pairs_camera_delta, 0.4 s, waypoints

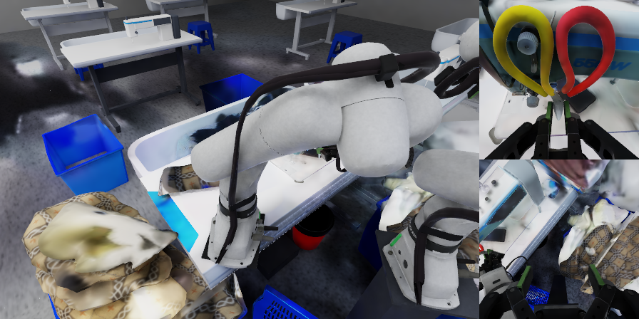R 667 -203 811, 9 40 91, 98 13 -16, 86. L 337 -42 1059, -49 -10 87, 80 -46 39, 17. Camera 739, 0 -77 -64

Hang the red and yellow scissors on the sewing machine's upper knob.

L: position x=+2 y=+0 z=+2 rotation rx=+0.4 ry=+0.0 rz=+0.2 grip=-17
